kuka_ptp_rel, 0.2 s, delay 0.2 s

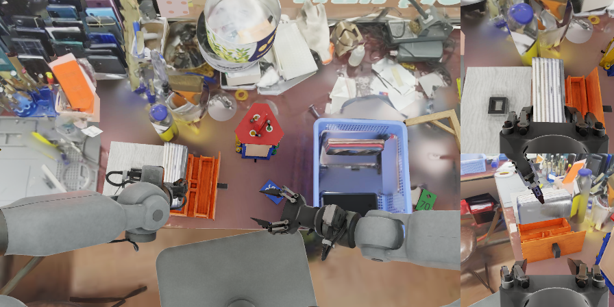R joints 32 14 -121 127 53 8 8, 307 -82 142, 40 71 -58, 87 -49 -1, 69. L joints -49 -55 114 -121 -139 1 -43, 408 117 145, 39 -11 -91, -27 -96 0, 51. Camera 177 11 1228, 24 -4 -97, -18 -98 0

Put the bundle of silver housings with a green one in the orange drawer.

R: GRIP(70.8)
L: PTP_REL {A1 0.91, A2 -0.18, A3 0.19, A4 0.47, A5 0.64, A6 -0.49, A7 0.20}
L: GRIP(9.3)
